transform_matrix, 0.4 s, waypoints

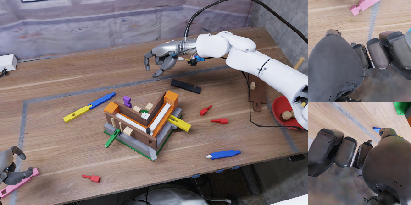R 661 -36 173, -12 45 -88, -95 -31 -3, 26, tips -31 -139 247, -30 -175 249, -8 -135 151, 11 -139 143, 32 -146 135. L 398 419 142, 22 -25 -94, 85 53 6, 35, tips -23 145 241, -22 188 241, 0 141 147, 18 144 139, 35 150 128. Camera 48 86 883, 55 -12 -83, -21 -98 0
right matrix: 0.290 -0.949 -0.125 0.661 -0.837 -0.314 0.449 -0.036 -0.465 -0.026 -0.885 0.173; gripper: 0.026; thumb: -0.031 -0.139 0.247; index: -0.030 -0.175 0.249; middle: -0.008 -0.135 0.151; ring: 0.011 -0.139 0.143; little: 0.032 -0.146 0.135
left matrix: -0.485 0.846 0.224 0.398 0.811 0.530 -0.246 0.419 -0.327 0.062 -0.943 0.142; gripper: 0.035; thumb: -0.023 0.145 0.241; index: -0.022 0.188 0.241; middle: 0.000 0.141 0.147; ring: 0.018 0.144 0.139; little: 0.035 0.150 0.128

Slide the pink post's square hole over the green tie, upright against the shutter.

right matrix: 0.290 -0.949 -0.125 0.661 -0.837 -0.315 0.448 -0.036 -0.465 -0.026 -0.885 0.173; gripper: 0.028; thumb: -0.031 -0.140 0.247
left matrix: -0.488 0.868 0.095 0.393 0.860 0.496 -0.117 0.496 -0.148 0.025 -0.989 0.104; gripper: 0.034; ring: 0.018 0.145 0.138
